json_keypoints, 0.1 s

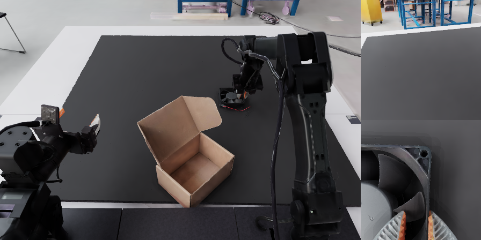R 526 -244 33, 28 0 -96, -2 -100 0, 16. L 239 244 203, 98 -21 -1, -21 -98 -5, 90. Camera -215 -9 624, 72 0 -69, -1 -100 -1
{"right": {"points": [492.8, -244.2, 147.7, 526.7, -226.4, 32.6, 526.1, -262.4, 32.5]}, "left": {"points": [121.7, 269.6, 204.9, 227.3, 190.5, 200.6, 250.6, 298.0, 206.3]}}

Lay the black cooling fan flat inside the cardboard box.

{"right": {"points": [492.4, -246.3, 145.7, 525.9, -230.5, 30.4, 525.3, -262.6, 30.3]}, "left": {"points": [121.7, 269.6, 204.9, 227.3, 190.5, 200.7, 250.6, 298.0, 206.4]}}
